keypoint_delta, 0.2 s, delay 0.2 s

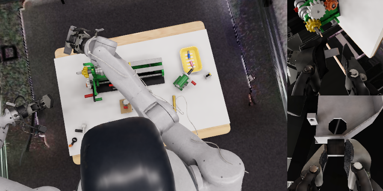R -296 1114 408, -63 64 45, -32 31 -89, 27. L -421 1241 164, 76 44 47, -53 85 6, 20. Camera 1361, 0 99 15, 100 0 0

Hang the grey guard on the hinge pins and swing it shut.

R468503470505529464519507511 L500500500497504500502496499
